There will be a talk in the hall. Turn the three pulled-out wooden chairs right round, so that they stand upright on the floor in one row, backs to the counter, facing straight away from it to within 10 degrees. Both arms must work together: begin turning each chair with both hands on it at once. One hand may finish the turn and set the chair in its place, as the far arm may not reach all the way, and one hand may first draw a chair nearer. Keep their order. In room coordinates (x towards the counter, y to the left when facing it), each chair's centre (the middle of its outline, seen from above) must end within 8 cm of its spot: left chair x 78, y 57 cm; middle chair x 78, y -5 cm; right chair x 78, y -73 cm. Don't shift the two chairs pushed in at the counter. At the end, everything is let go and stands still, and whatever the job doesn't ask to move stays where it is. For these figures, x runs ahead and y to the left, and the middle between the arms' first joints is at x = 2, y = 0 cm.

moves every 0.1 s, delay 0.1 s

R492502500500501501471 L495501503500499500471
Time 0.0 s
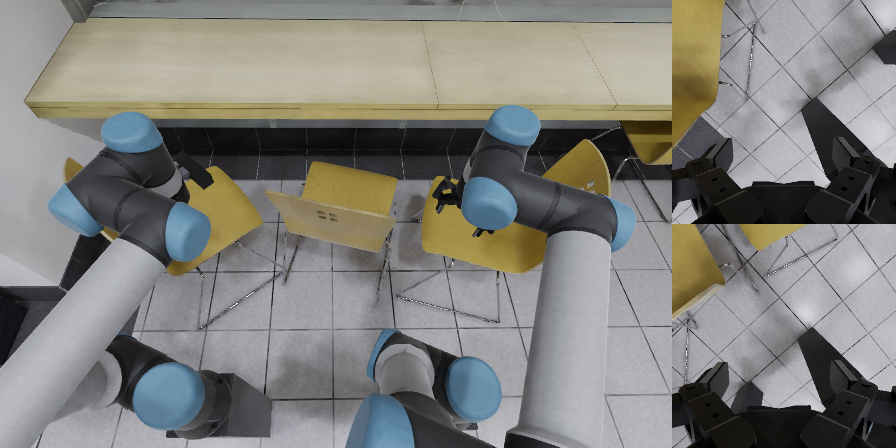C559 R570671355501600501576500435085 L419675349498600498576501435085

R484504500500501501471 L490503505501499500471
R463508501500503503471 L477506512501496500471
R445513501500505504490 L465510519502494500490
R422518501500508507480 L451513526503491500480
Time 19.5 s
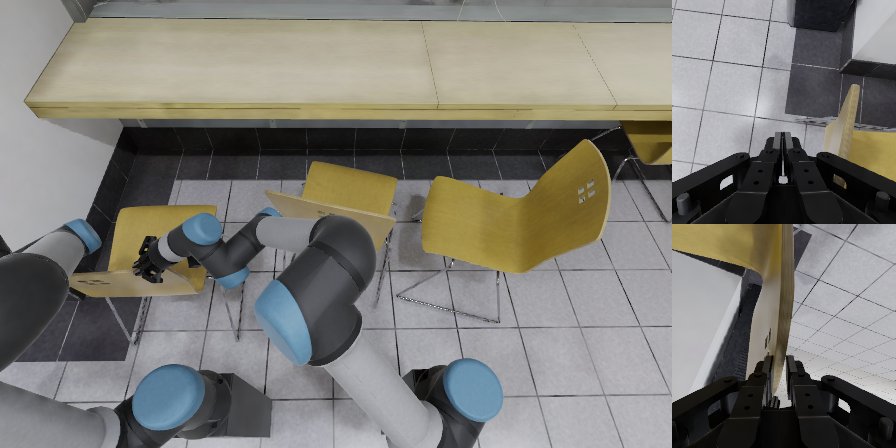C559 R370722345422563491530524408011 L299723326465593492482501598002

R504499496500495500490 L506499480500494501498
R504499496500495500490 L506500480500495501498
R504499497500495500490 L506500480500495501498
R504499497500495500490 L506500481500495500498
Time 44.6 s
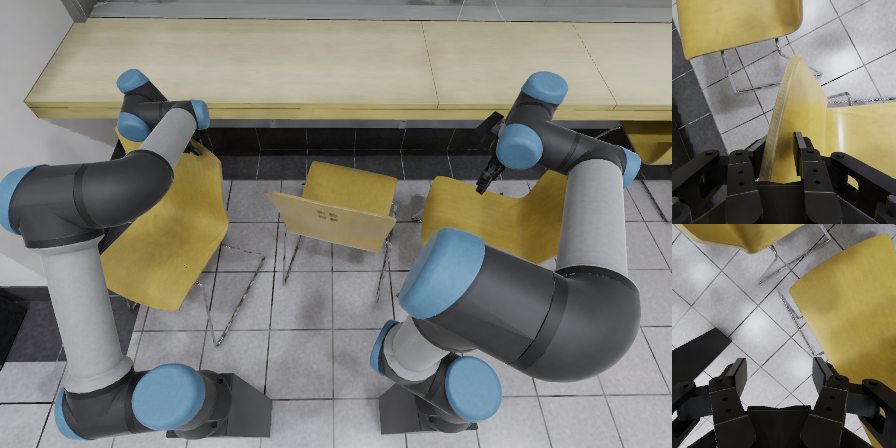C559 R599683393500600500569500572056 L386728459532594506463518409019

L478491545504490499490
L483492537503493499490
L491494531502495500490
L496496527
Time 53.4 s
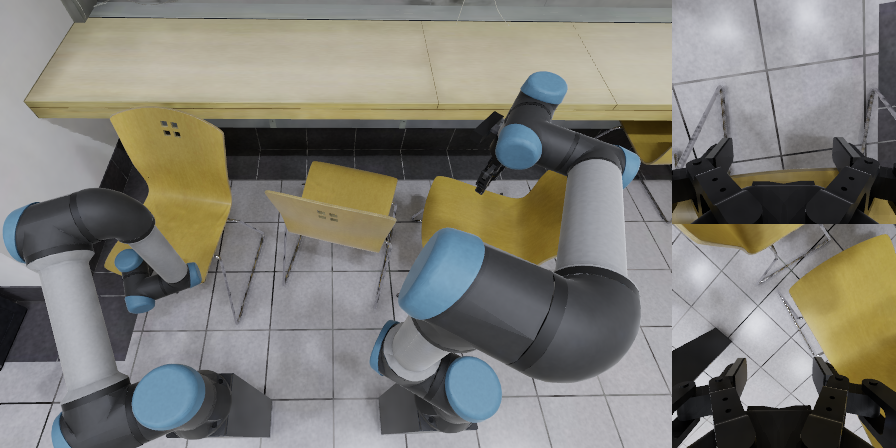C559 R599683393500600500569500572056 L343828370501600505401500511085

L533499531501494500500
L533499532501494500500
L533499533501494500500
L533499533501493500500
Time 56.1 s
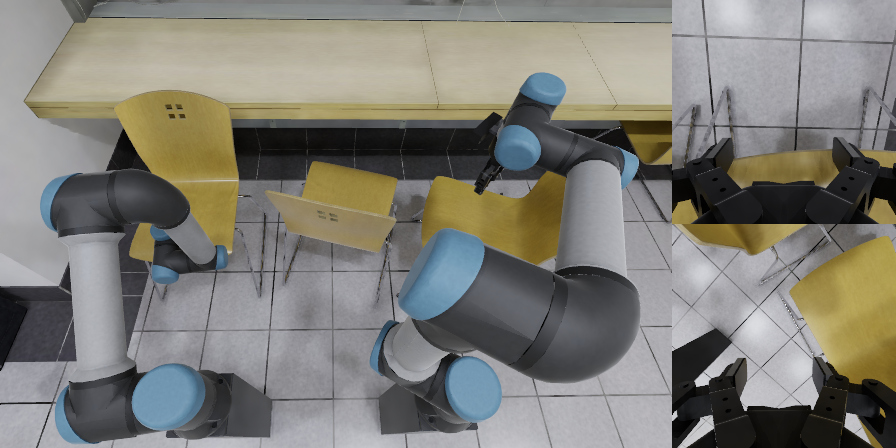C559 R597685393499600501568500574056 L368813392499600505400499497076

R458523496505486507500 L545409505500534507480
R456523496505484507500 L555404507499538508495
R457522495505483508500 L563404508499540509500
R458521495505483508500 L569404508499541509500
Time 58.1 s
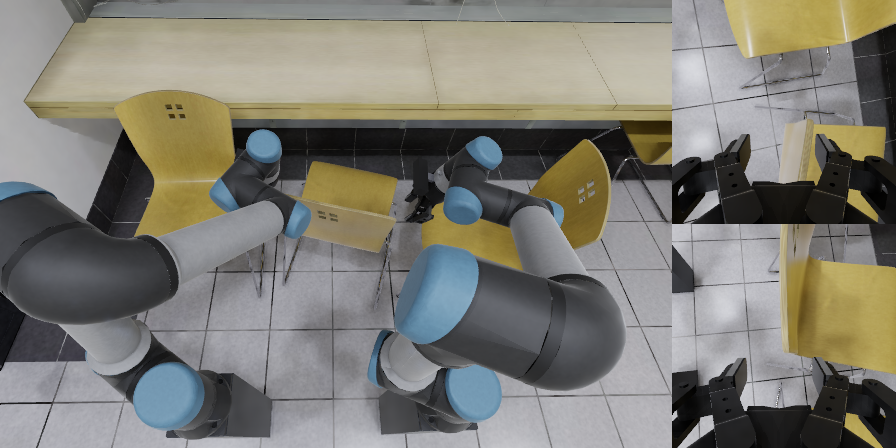C559 R552712390461592510506492599056 L449716406482595525518478596056

R479527502502492504500 L515505510500518504500
R486518501501495502500 L508506506500511502500
R492511500500497501500 L505504503500506501500
R495506499 L503502502500503501500
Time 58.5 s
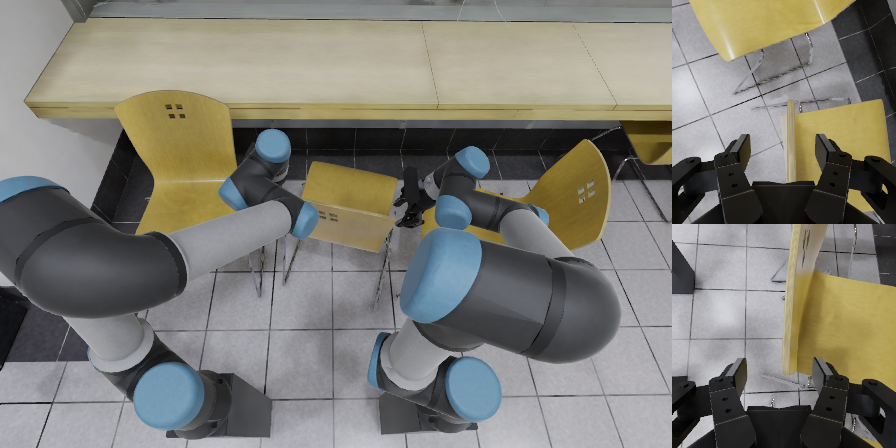C559 R546719391457590509499489599056 L454717409483595528536479591056

R497503499 L503501500
R497502499 L502501500
R498502499 L502501500
R498501499
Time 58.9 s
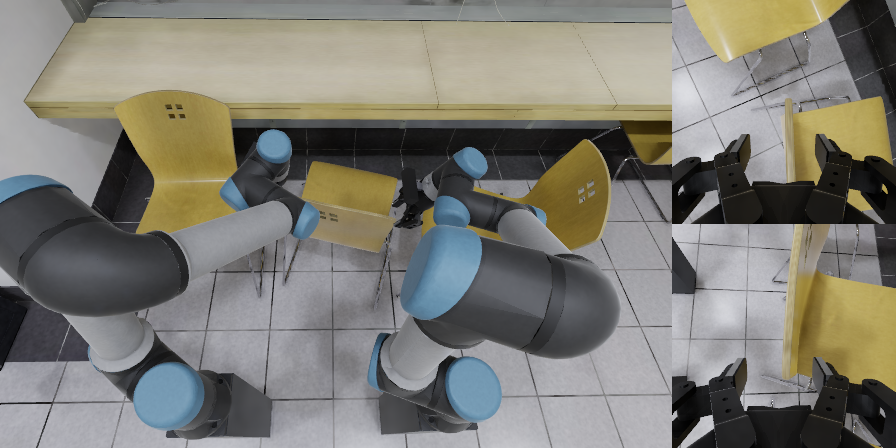C559 R545720391457590509498489599056 L454717409483594528537480590056

hold
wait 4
R499503501501501499500 L499504502500500499500
R498507502 L499508503
R494513503502503497500 L498515508500502497500
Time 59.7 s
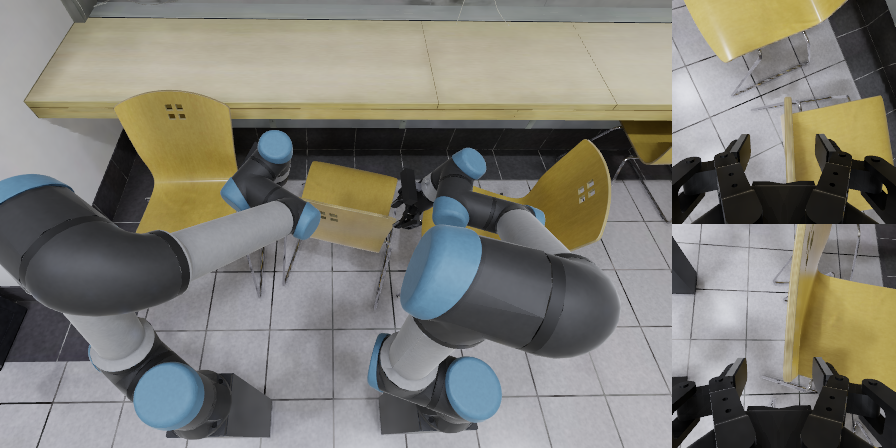C559 R545720390457590509497489599056 L455717409483594528538480590056

R491519503502505494500 L497522511499503495500
R489525504502504495500 L495529512499503496500
R488530505502504495500 L494534512499503497500
R487532506501502497500 L494536511
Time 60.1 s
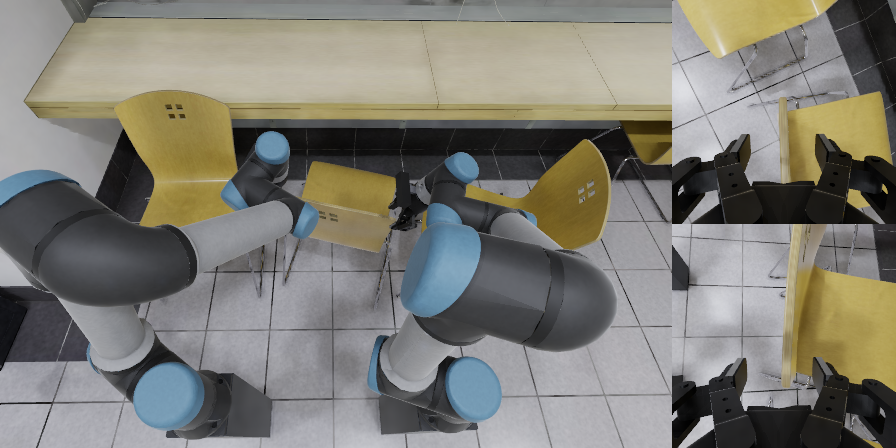C559 R543724391460591511500488599056 L455722412487595528539479590056

R486534507 L493537510
R488530507 L494533508
R490526506 L494528506
R493518504 L496520504
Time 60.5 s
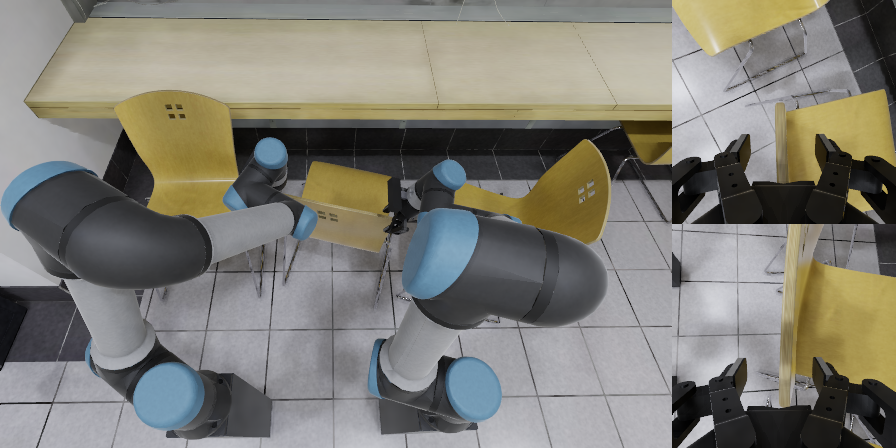C559 R540732393462592513501487599056 L454730415488595529540478589056

R496512502 L496514502
R498507501500500500460 L497509501500500500460
R499504500500500500460 L497506500500500500460
R500503500500500500460 L498504499500500500460
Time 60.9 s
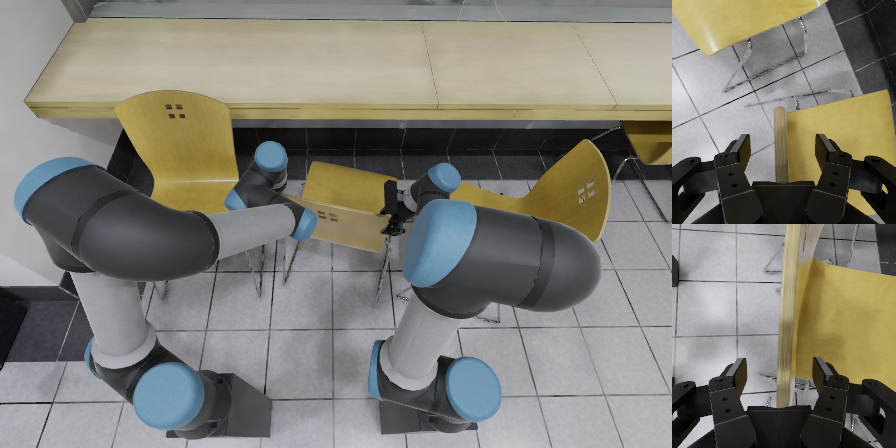C559 R538735394462592513501487599056 L453733416488595529540478589056

L498503499
R500501500500500500460 L498502498499500500460
R500501500500500500471 L498502499499500500471
R500501500500500500485 L498501499499500500485
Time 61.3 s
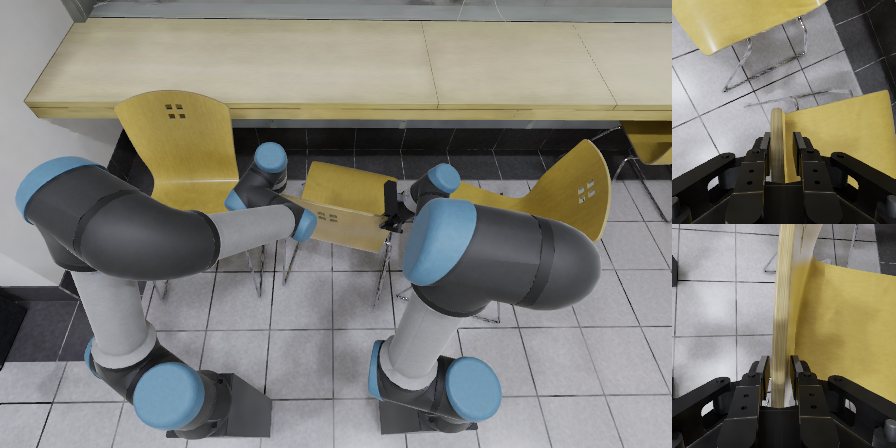C559 R538735394462592513501486599017 L453734416488595529540478589018

R500500501499500500488 L499501499500500500488
R500499501499500500491 L499501499500500500492
R500499501499500500491 L499501499500500500492
R500499500500500500491 L499501499500500500492
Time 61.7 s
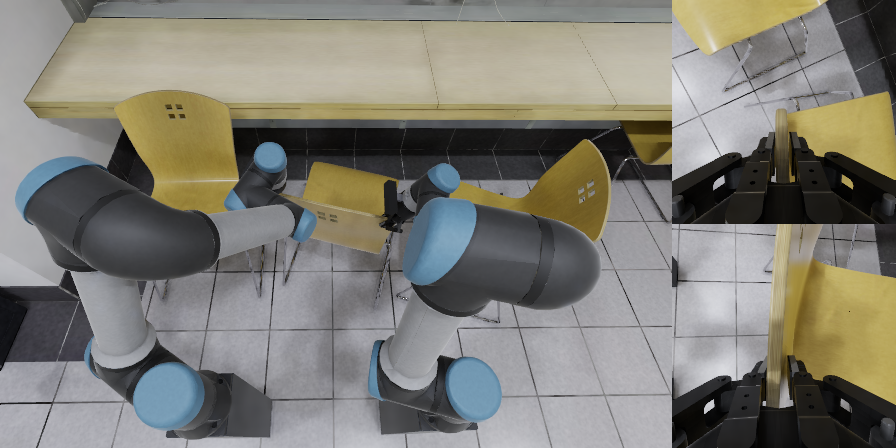C559 R538735394462592513501487599013 L453734416488595529540478589012

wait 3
R501496501 L500497500
R502493503 L501494501
R506491506499500500490 L505490505498500501490
R509488511499500501490 L508486509
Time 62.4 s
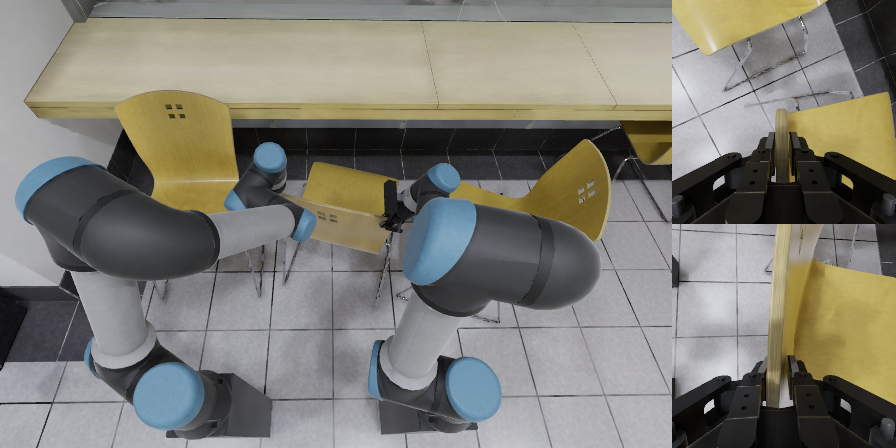C559 R538735394462592512501487599013 L453734416488595528540478589012

R513485515 L512483513498500502490
R516485517499500502490 L515480515
R518485517 L517479516499500502490
R519486516499500502490 L519478516499500502490
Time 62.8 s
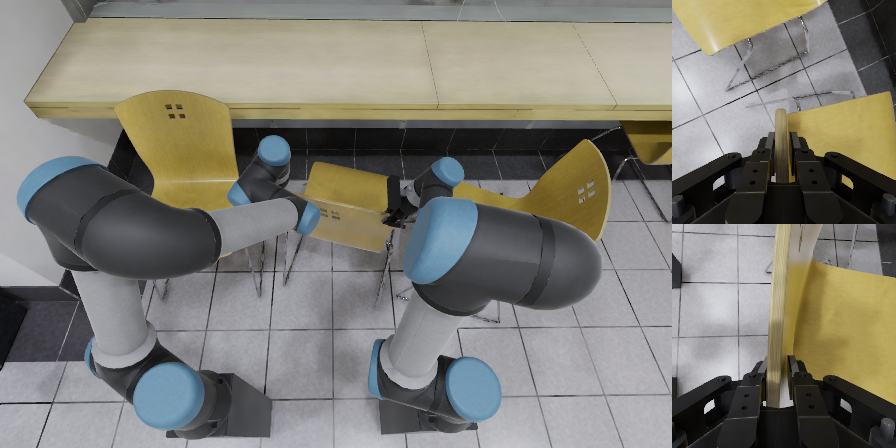C559 R540733396461591511501489599013 L455731418487596526540481590012

R519487515499500503490 L519479516499500503490
R518488513499501503490 L519479515
R515490511 L516482513
R512492509 L513485511
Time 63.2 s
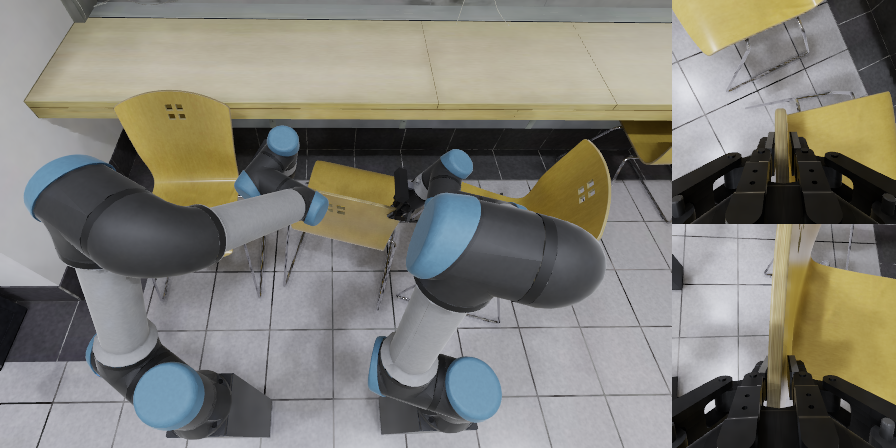C559 R544730400459591510501490599013 L459728420485596524540484590012

R509495506 L509488508
R506496505 L506490506
R504497503 L505492505
R503498503 L504493504
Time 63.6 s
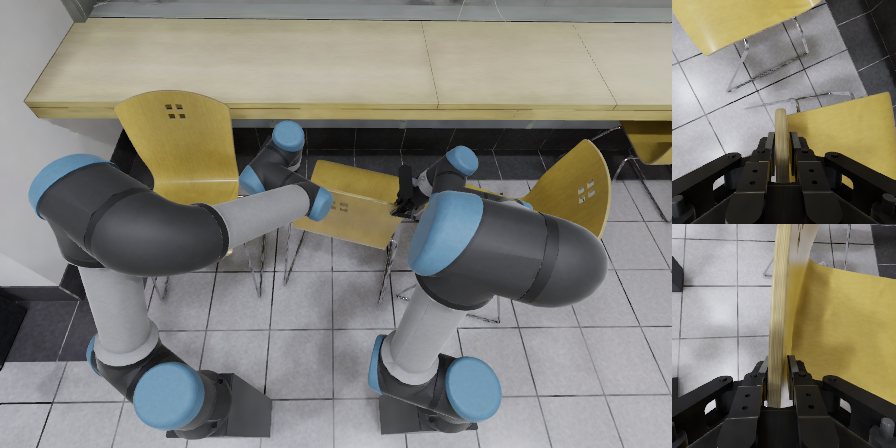C559 R546729401458590509502490600013 L461726422484596524541485590012

R503498502 L503493504
R502498502 L503493504
R502499502 L502494503
L502495503
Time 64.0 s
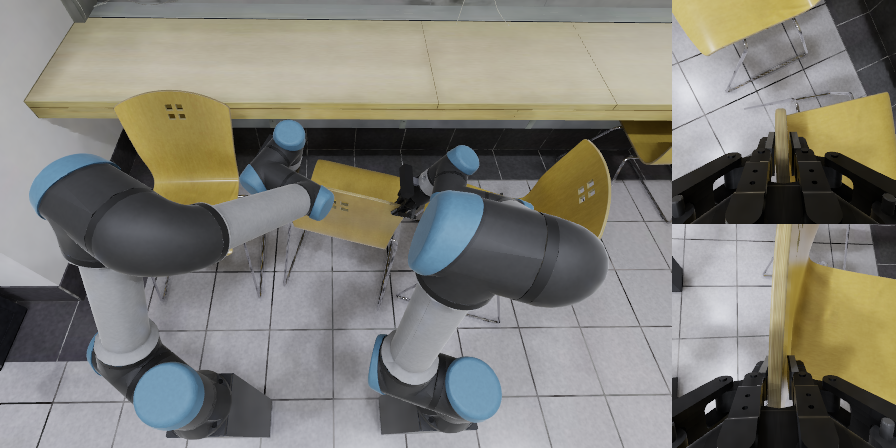C559 R547729401458590510502490600013 L461726422484596524541484590012

L501495502
L501496502
L501495503
L501495505
R498500501499502501490 L501493511501502501490
R496500502499504501490 L501492518501504501490
R490500503499507502490 L498492527501507502490
R485501504500509502490 L495492534501510502490
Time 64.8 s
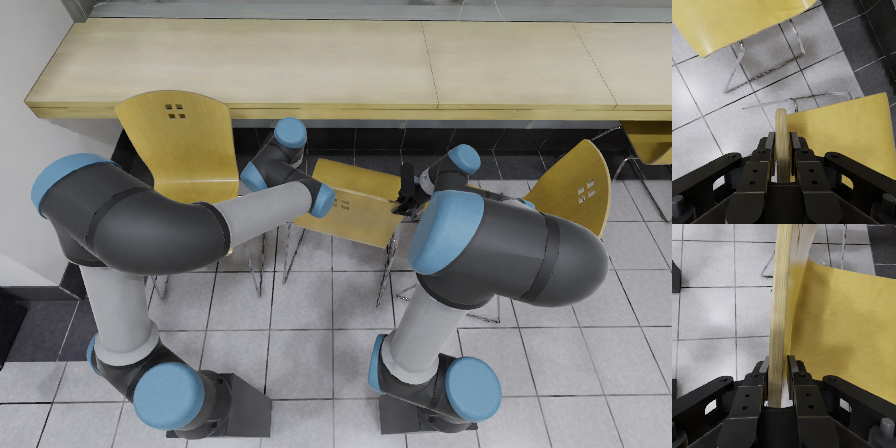C559 R547728402458590511504490599013 L462724425484595525542484589012

R477501505500511501490 L489494539500511501490
R471502505500512501490 L485496542500512501490
R466502505499512500490 L481498544500513500490
R463502505499512500490 L479499545500513500490
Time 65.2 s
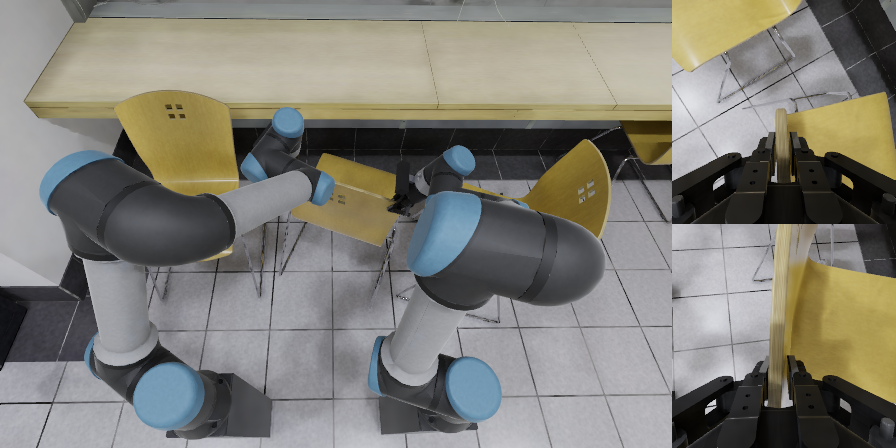C559 R542728404458590515514490599013 L459722434485595527551484585012

R460502505499513500490 L479499546500513500490
R459502504499513500490 L479500546500514500490
R456502503499514500490 L479500546500514500490
R454502502499514500490 L479500546500515499490
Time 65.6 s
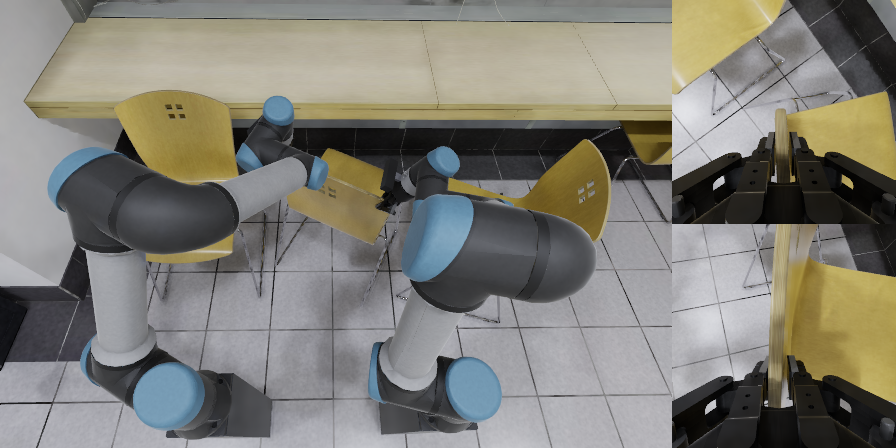C559 R534728406460590519523490597013 L455722444487595528559485580012

R452501501499515500490 L479500545500515499490
R450501500499515500490 L479500545500516499490
R449501499500516501490 L480499543500516499490
R448501498500516501490 L481499542501516499490
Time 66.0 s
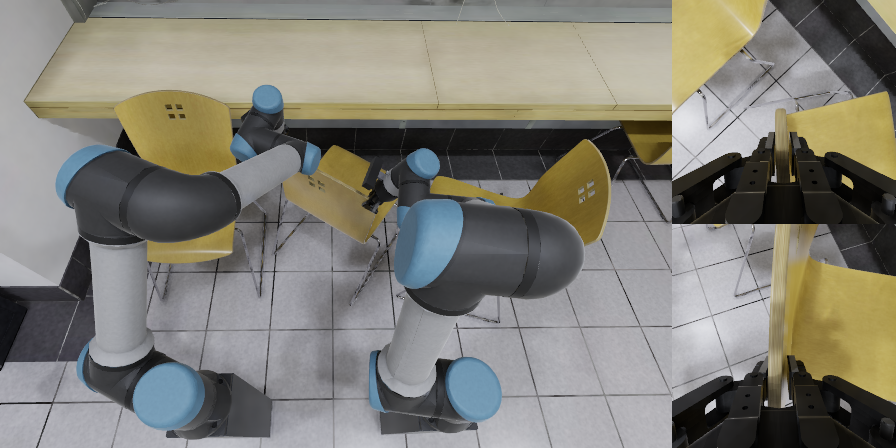C559 R524728407462590523535491593013 L450723455491595529568485572012

R448501497500516501490 L482499539501516499490
R448501496500516500490 L483500537501517500490
R448501494500515500490 L484500534500517500490
R448501493500515500490 L485500532500517500490
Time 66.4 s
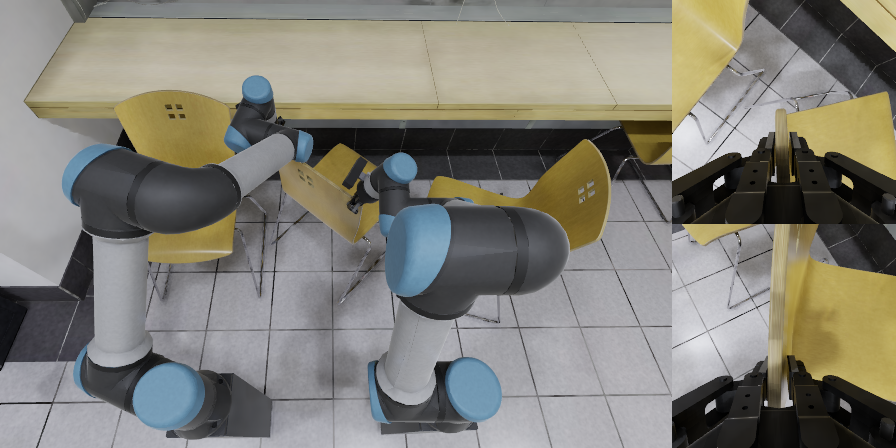C559 R512728407466590528547491588013 L445723464495595530577484562012

R448500492500515500490 L487500529500516499490
R448500491500515500490 L488499527500516499490
R449500490500515501490 L489499524500515499490
R450500489500514501490 L490499521500515499490
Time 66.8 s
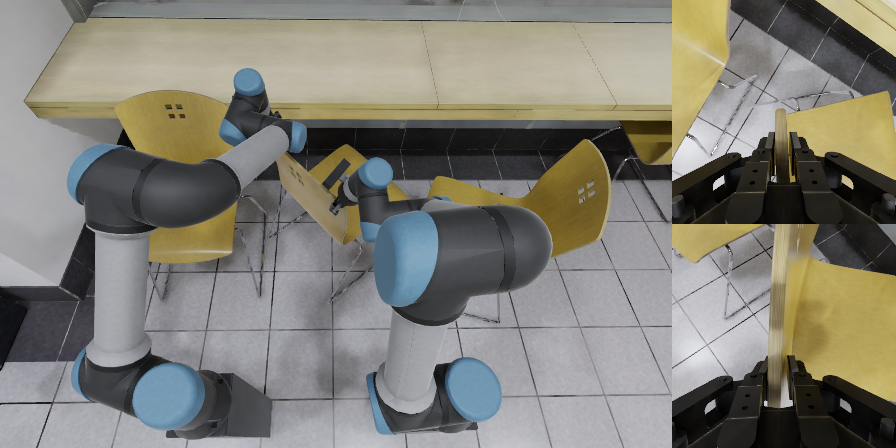C559 R500728406470590532558491581013 L442723471499595530585485551012

R452500488500514501490 L492499518500515499490
R454500488500513501490 L493499515500514499490
R456500487500513500490 L495499512500514499490
R458499487500512500490 L496499510500513499490
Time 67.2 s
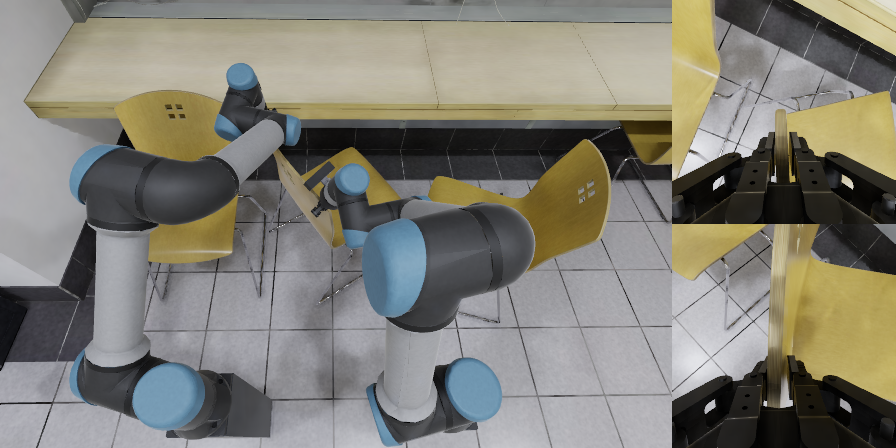C559 R490728403474590535567491573013 L439723476503595530590485541012

R459499486500512500490 L497499508500513499490
R460499486500511500490 L498499506500512499490
R462499485500511500490 L498500504500512499490
R463499485500511501490 L499500502500512499490
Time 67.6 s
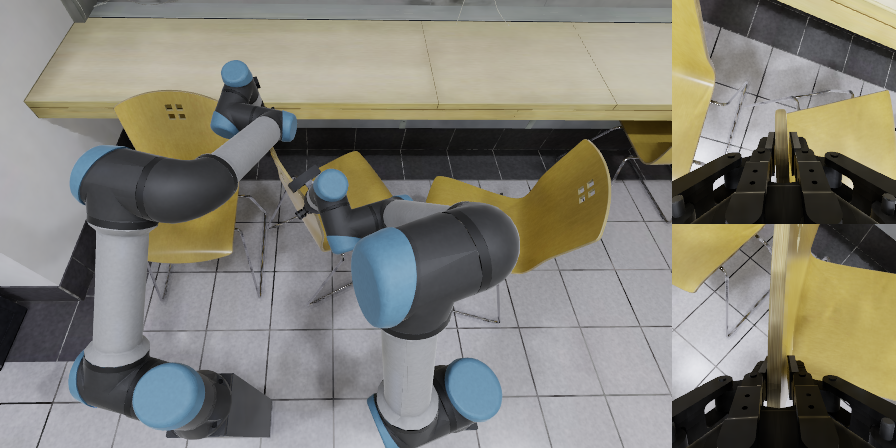C559 R481728401478590537575491566013 L438723478506595529594485531012

R464499484500510501490 L500500501500511499490
R465499484500510501490 L501500499500511499490
R466499484501510500490 L501500498500511499490
R467499484501509500490 L502500497500511499490
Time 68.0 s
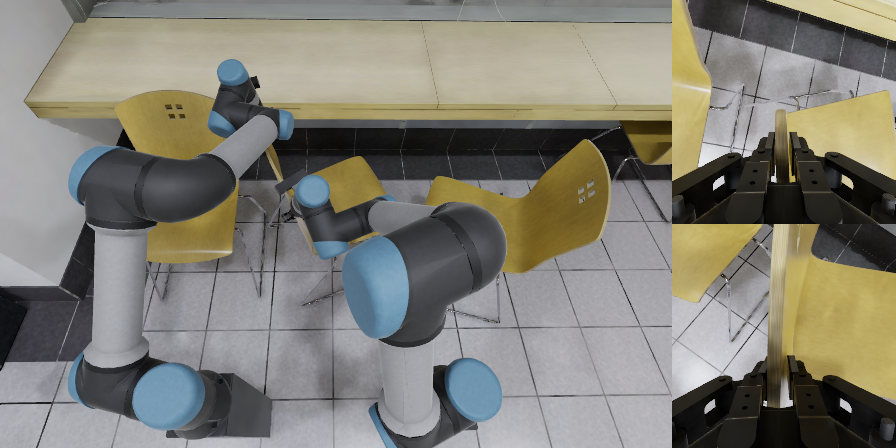C559 R473729397481590539580491559013 L437723478509595529596485523012

R468499483501509500490 L502500496500510499490
R469498483500509500490 L502500494500510499490
R470498482500509501490 L503500493500510500490
R470498482500509501490 L503499491500510500490
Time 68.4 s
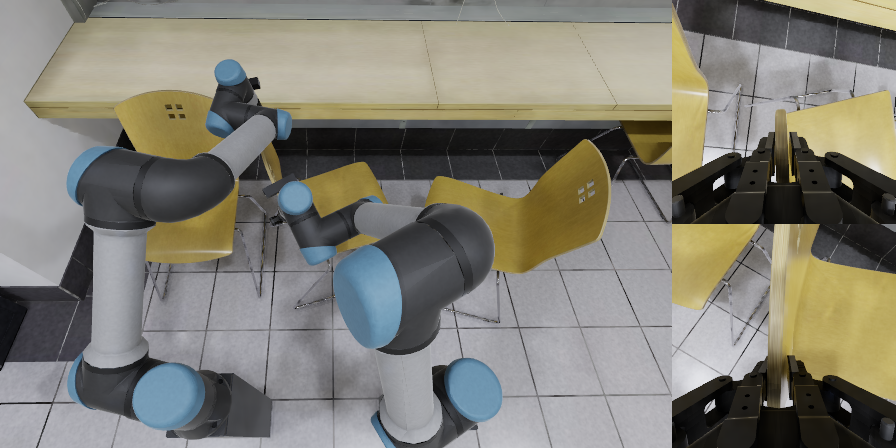C559 R466729394485590541585491552013 L437723477511595528598484515012

R471498482500509501490 L503498491501510499490
R471498482501508501490 L504497490501509499490
R472498482501508500490 L504497489501509499490
R472498481501508500490 L504496488500509499490
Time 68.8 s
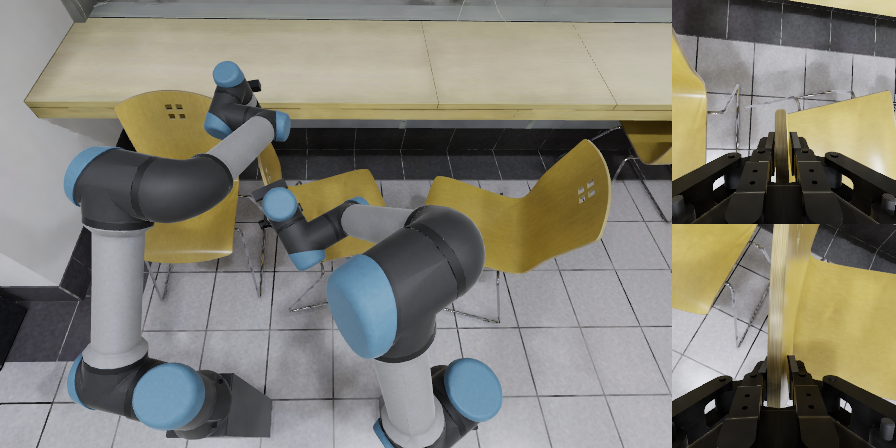C559 R460729390488590542589491545013 L437723475513595527599485507012

R473498481501508500490 L505496487500509499490
R473498481501508501490 L505496486500509499490
R474498481500508501490 L505497485500509499490
R475497480500508501490 L506497484501509499490
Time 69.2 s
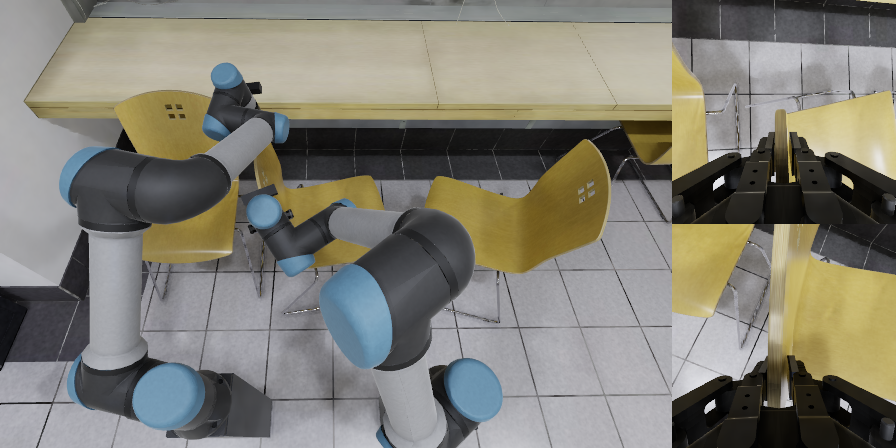C559 R454729386491590543592491539013 L438723473514596526599485500012

R475497480500507501490 L506497484501509499490
R476497480501507500490 L507497483500509499490
R476498480501507500490 L507497482500509499490
R476498480501507500490 L508496482500509499490
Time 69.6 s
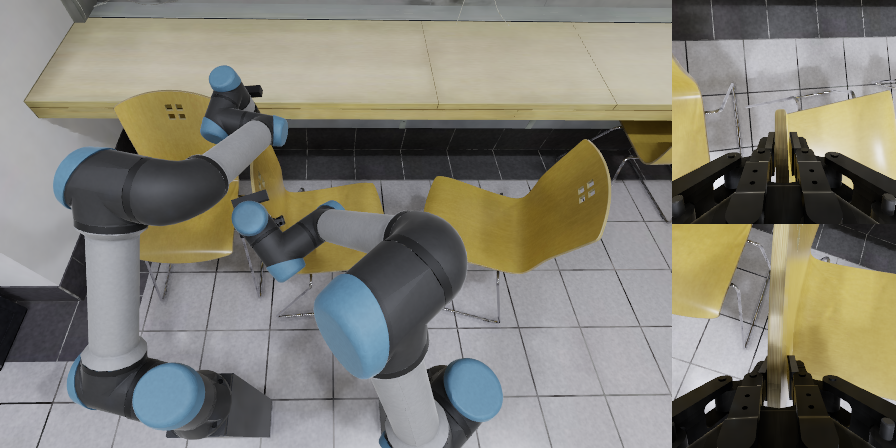C559 R449729382494590543594491533013 L438723469516595525599485494012

R477498479501507501490 L508497481500508499490
R477497479501507501490 L509497480500508499490
R478497478501507501490 L509497479500508499490
R478497478500507501490 L509497478500508499490
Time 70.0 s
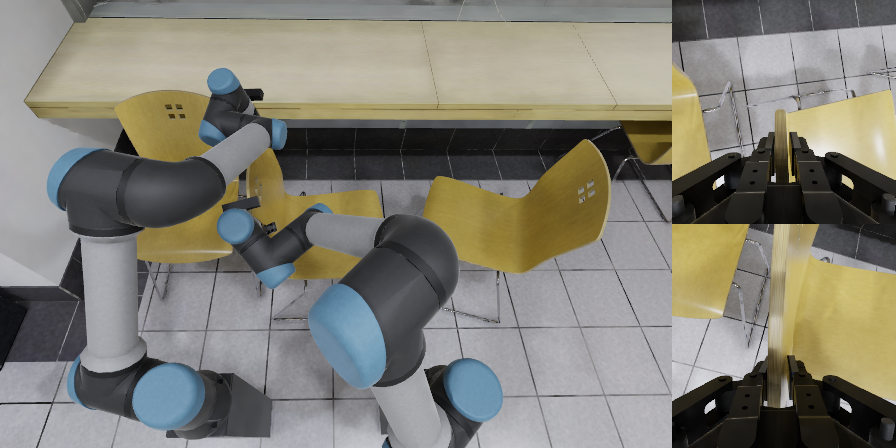C559 R445729377496590544596491527013 L439723465518596524598485487012

R478497478500507501490 L510497477500509499490
R479497478500507501490 L510497477500509499490
R479497477501507500490 L510497476500509499490
R480498477501507500490 L510498475500508499490
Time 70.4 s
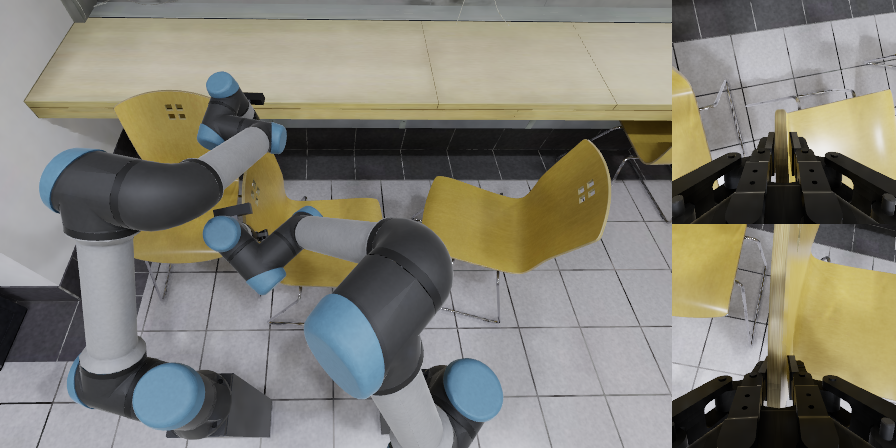C559 R440729372499590543597491521013 L440723461519596522597485481012

R480498477501508500490 L511498475500508498490
R480498477501508500490 L511499474500508498490
R479498478500508501490 L512501474500509499490
R478497479500509501490 L513502474499510499490
